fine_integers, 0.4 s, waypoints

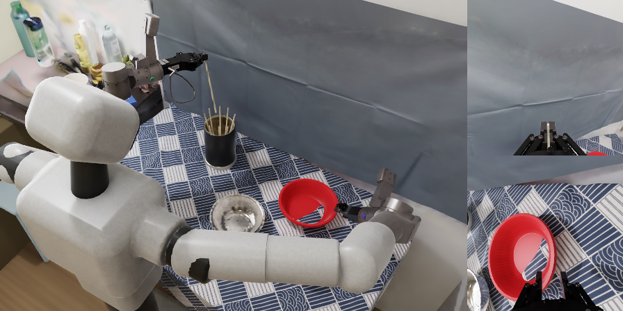R 486 -417 91, 41 52 -75, 15 -85 -51, 26. L 526 69 454, 88 -47 -8, -44 -87 22, 3. Camera -336 -506 1154, 60 33 -73, 49 -87 0
48615,-41690,9099,-25142,-454,-6036,2587,52626,6864,45370,20031,-2658,17403,275

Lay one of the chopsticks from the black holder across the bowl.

49034,-42290,8389,-25192,-331,-6082,2682,50798,3537,45999,20824,-176,14971,0
